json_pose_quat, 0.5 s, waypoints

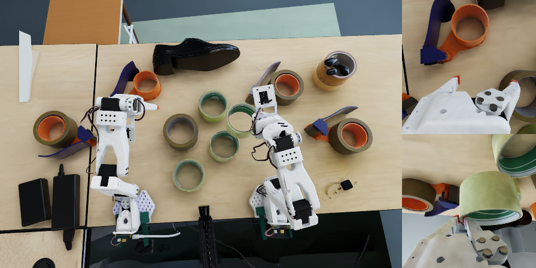R 205 -144 127, 65 9 -75, -14 99 -1, 3. L 251 167 115, 35 -2 -94, -12 -99 -3, 67. Camera 6 14 696, 26 -3 -96, -5 -100 2
{"right": {"position": [0.205, -0.144, 0.127], "rotation": [0.351, -0.069, 0.934, 0.020], "gripper": 0.003}, "left": {"position": [0.251, 0.167, 0.115], "rotation": [0.003, -0.982, 0.061, -0.179], "gripper": 0.067}}

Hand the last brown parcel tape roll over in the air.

{"right": {"position": [0.205, -0.143, 0.127], "gripper": 0.000}, "left": {"position": [0.164, 0.037, 0.086], "rotation": [-0.057, -0.924, 0.344, -0.154], "gripper": 0.068}}
